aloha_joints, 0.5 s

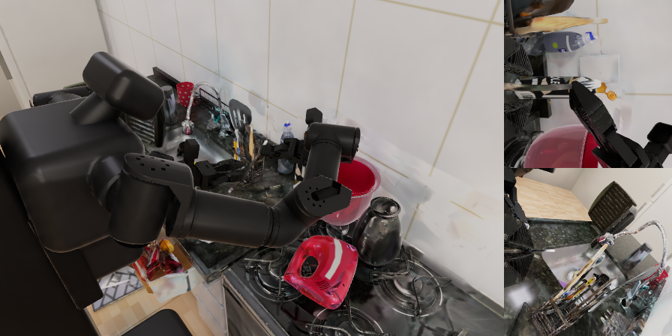R joints -68 -26 56 -71 -60 61 58, 483 41 230, -21 88 -43, 75 -14 -65, 2. L joints 2 40 -46 -135 28 15 50, 429 56 184, 97 -19 -16, -20 -98 0, 28. Camera -117 -669 890, 49 62 -61, 78 -63 -1
[0.029, 0.704, -0.808, -2.358, 0.492, 0.263, 0.865, 0.30, -1.192, -0.454, 0.974, -1.246, -1.045, 1.072, 1.010, 0.02]

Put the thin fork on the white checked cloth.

[0.029, 0.704, -0.808, -2.358, 0.492, 0.263, 0.865, 0.31, -1.161, -0.473, 0.949, -1.297, -1.080, 1.099, 0.961, 0.00]
